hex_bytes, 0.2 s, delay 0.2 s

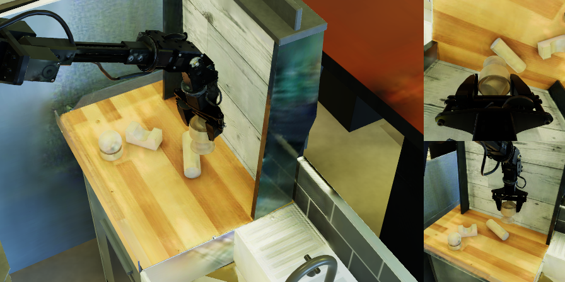R -14 754 778, 13 98 14, -75 0 66, 48. Camera 869, 0 71 70, 100 0 0

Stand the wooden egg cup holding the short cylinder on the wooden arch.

83394480A80B7EB81D590
